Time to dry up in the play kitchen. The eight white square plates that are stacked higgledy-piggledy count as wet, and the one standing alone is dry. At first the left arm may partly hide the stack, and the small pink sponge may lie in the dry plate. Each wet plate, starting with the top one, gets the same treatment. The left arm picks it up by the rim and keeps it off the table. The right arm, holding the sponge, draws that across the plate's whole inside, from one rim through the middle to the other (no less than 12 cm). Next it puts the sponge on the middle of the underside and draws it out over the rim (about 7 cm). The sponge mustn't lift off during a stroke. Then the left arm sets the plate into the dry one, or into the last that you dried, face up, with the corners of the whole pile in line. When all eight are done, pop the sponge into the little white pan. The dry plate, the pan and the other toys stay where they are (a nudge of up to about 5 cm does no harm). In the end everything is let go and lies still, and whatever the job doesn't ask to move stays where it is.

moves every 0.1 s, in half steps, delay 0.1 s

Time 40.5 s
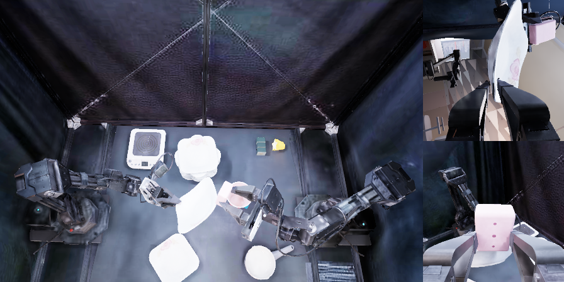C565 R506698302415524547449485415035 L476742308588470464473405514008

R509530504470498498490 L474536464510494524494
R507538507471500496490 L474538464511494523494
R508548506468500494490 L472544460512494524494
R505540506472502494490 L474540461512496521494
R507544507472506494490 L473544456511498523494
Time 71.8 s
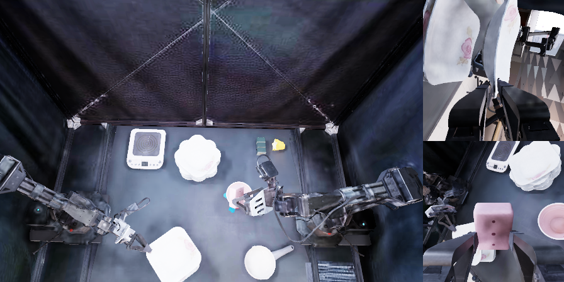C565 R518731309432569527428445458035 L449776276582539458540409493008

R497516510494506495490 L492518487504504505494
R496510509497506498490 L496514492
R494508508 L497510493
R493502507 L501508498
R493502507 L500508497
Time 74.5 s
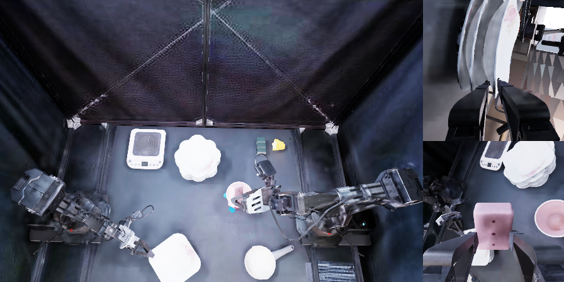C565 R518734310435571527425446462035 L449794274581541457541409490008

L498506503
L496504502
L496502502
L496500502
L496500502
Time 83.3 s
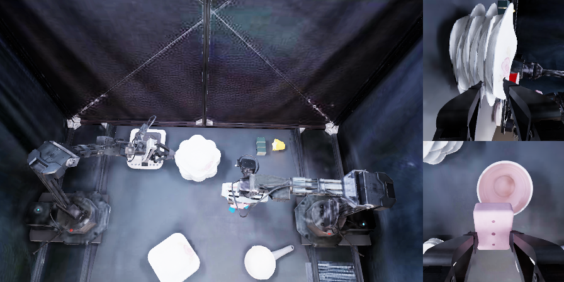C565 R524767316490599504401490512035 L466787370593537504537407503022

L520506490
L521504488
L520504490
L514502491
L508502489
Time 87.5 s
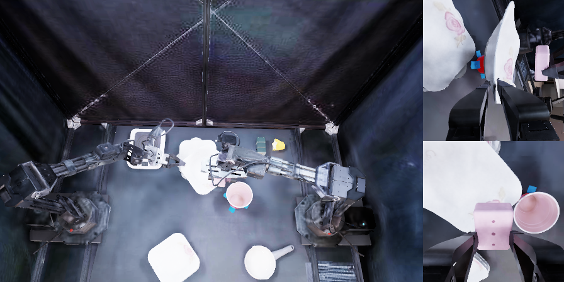C565 R507757333489599502401489513035 L478765351589546498542418462007

R485502504 L510464510509498494495
R484500501 L509466511509496494495
R486500502 L509466511508496496495
R487500501 L512466511509498494494
R487502501 L512466511509498494494
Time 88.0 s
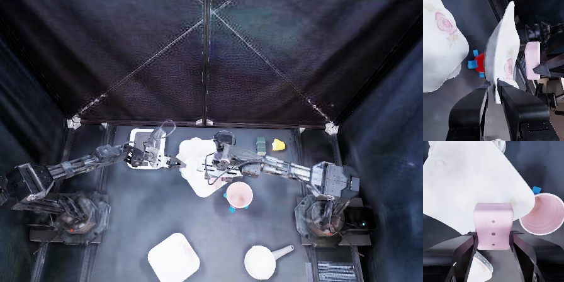C565 R504758334490599502401489513035 L479762348589546498541420456007

R491500499 L508468516506496495495
R494498498 L506472519504494495495
R495496496 L506476522502494494495
R495498496 L505474524502494494495
R497498498 L505476524502494494495
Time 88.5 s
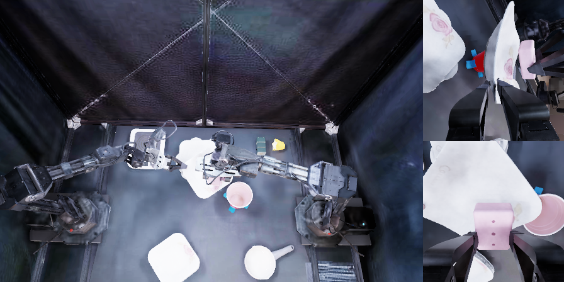C565 R503758334490599502401489513035 L479761347589546497540421454007

R497498498 L505478524501492496495
L503482520501494496495
L501488516
L500492510
L498496506
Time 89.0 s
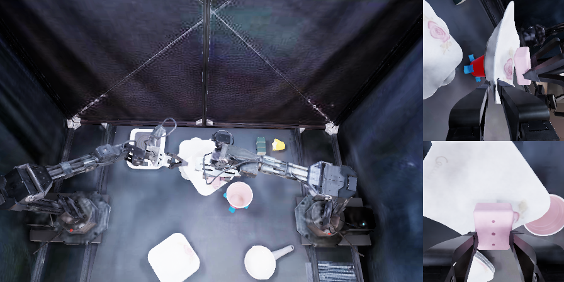C565 R503758334489599502401489513035 L480758349590544499539420454007

hold
hold
hold
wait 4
R484506471484498498490
R469510448470498498490
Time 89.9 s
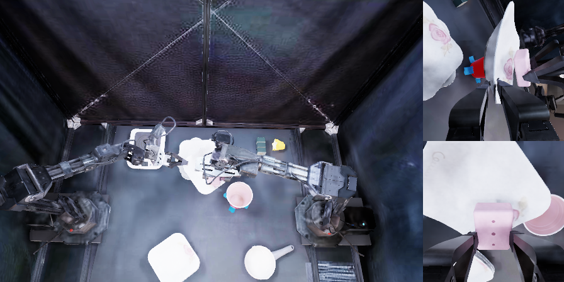C565 R502758333489599501401489513035 L480758350590544500539420454007

R471508454474498498490
R470520456482500501490
R465528453486500505490
R471532464491498509490
R481530481496496512490
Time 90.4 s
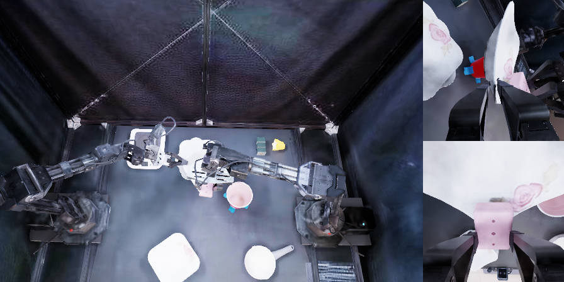C565 R495762324488598485401490512035 L480758350590544500539420454007

R499524512502498511490
R509514529505498514490
R513502547512500511490
R516500563517502507490
R516500576524504505490 L504500495
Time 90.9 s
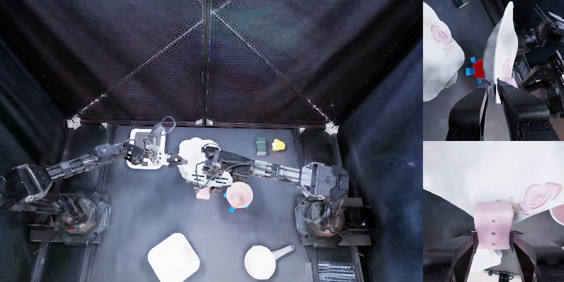C565 R494766325481597488402482508035 L480758351590544501539421453007

R516498581529506504490 L504500495
R516496583536508504490 L502500494
R516494583541510505490 L502500494
R516492576544512505490 L502502494
R517486569545510503490 L502500497
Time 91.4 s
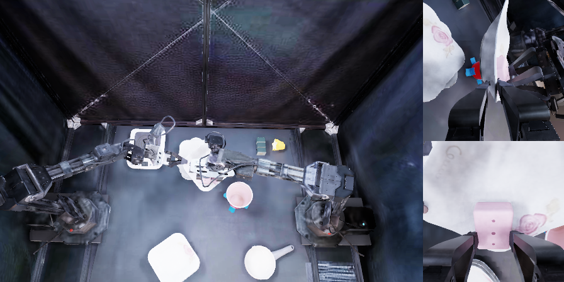C565 R495766340478597511403477506035 L480758351590544501539421454008

R519476563545510503490 L501502496
R520468557542508503490 L501504496
R526460563540508502490 L501502496
R526456566538508503490
R528452567532508504490
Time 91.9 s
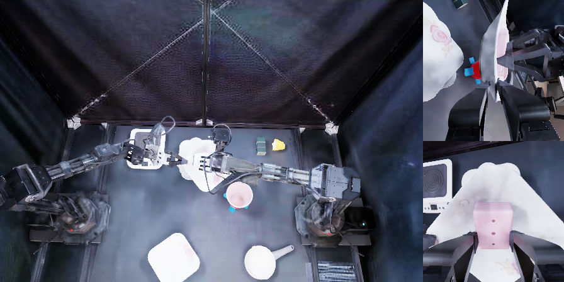C565 R498762351478589541404474505035 L480758351590544501539420455008

R531446572528508503490
R532438575522508501490
R537436581519510501490
R551440579526502509490 L499498492497502498494
R564446571537494514490 L498494486495504494494
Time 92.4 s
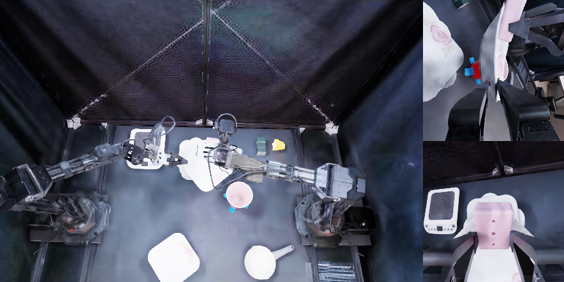C565 R501753362477581555404472502035 L480758351590544501539420455008

R570452553543488516490 L495488476489508487494
R576456548544490515490 L491484469486512482494
R573466529542490513490 L487478466481512479494
R562470506543486516490 L484478474478508476494
R550476479543482516490 L481478481478506476494
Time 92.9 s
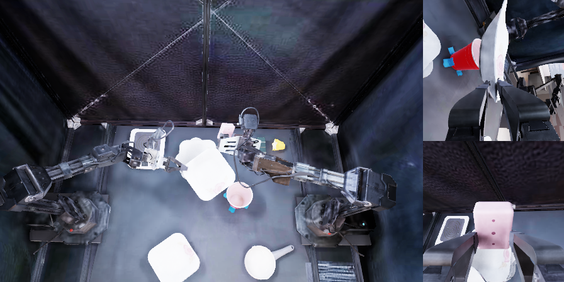C565 R515742370463558573409461485035 L480754342594533487525412460008

R541486461542478513490 L479480485478506476494
R533494445543478512490 L482480484478506476494
R527500436545478510490 L482480484478504476494
R516504427545480510490 L483486483476506478494
R509506423545480510490 L483488485475506480494
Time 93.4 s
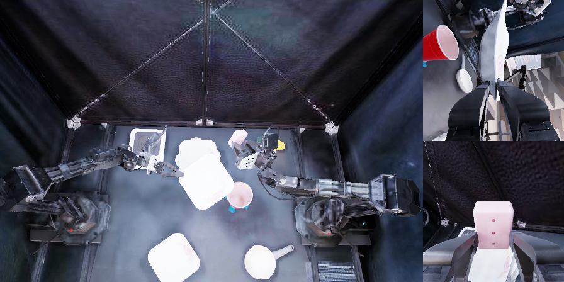C565 R523739360447528580419457461035 L478748334596512475505404472008

R496510418545480510490 L485488484475506480494
R486512418545482510490 L483488485475506480494
R487512446531488505490 L489496495482502487494
R480514446531488505490 L490494493485502487494
R475516442532488506490 L491494489483504485494
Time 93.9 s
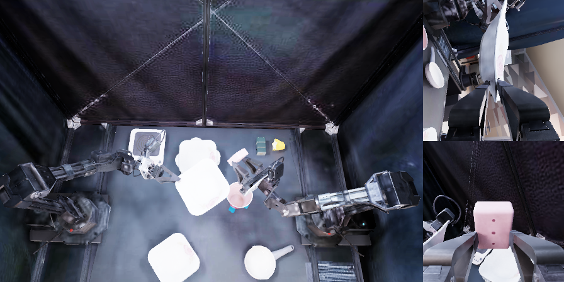C565 R521739345437500577428462441035 L475743328595494468489402487008

R476518445528488506490 L489496487485504487494
R471516442528488506490 L489496487485504487494
R464514437531488508490 L489496487482504487494
R466514438530488507490 L490496490484504488494
R460506436529488508490 L490496490484504488494
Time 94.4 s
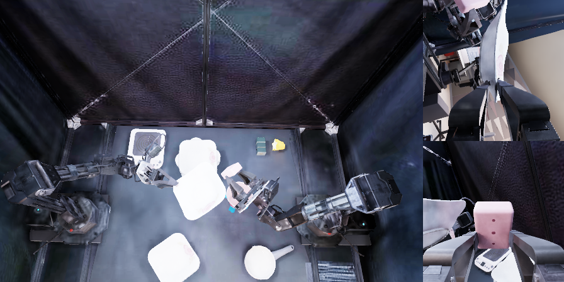C565 R515741333431480570436472429035 L474740323591480464477403498008

R454498434527488510490 L490494490483504485494
R454498434527488510490 L491494489483504485494
R452492433526486512490 L491496489484504488494
R449492434526486512490 L489496487484504488494
R450488436526488512490 L490496490484504488494
